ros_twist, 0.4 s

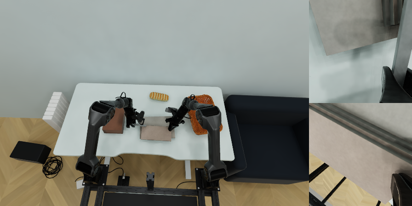R 298 -108 76, -41 41 -82, 21 -83 -52, 0. L 327 137 53, -21 -17 -96, -97 15 19, 14. Camera -159 -10 1138, 52 1 -85, 4 -100 1

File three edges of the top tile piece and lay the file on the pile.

right_twist: {linear: {x: -0.001, y: 0.002, z: 0.000}, angular: {x: 0.00, y: 0.00, z: 0.00}}
right_gripper: {position: 0.000}
left_twist: {linear: {x: -0.086, y: -0.001, z: -0.002}, angular: {x: 0.03, y: -0.01, z: -0.01}}
left_gripper: {position: 0.007}
